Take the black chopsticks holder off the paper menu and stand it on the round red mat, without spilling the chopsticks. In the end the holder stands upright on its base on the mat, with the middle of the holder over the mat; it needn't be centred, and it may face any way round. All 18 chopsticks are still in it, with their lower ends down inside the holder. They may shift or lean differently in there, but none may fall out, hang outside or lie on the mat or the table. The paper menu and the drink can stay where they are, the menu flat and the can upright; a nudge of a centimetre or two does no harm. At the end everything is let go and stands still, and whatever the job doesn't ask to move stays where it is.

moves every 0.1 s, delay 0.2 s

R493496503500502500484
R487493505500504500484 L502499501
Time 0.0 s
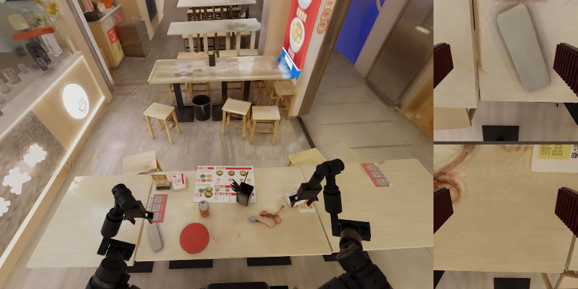C547 R610780389499600502600501506087e638749345 L387778364499600501600501505087e363751323

R475487510500506500473 L502498502
R465483513499509501486e481482522
R456481517499511501476e475478525
R450482518499510501485
R450482521500511500476
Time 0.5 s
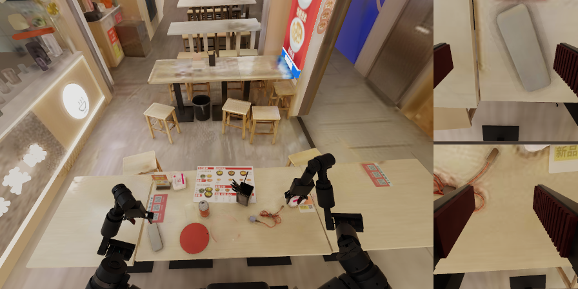C547 R596773394499600501600501491049e628743352 L387778364499600501600501505087e363751323

R447485520500511501487
R446489519500512501491
R445492519500512501500e461479512
R445496520499511501500e462478510
R447498521499511501500
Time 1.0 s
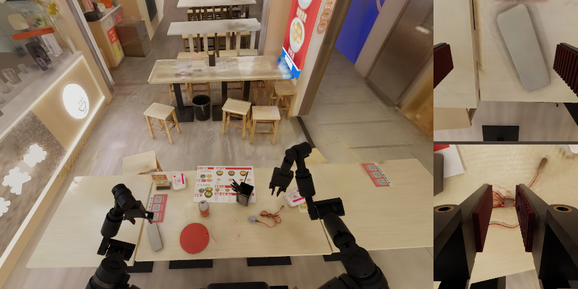C547 R569766404498600502595502468022e608733360 L387778364499600501600501505087e363751323

R453502518499509500500
R459504515499506500500
R472506511499503500500
R481506508
R491504503
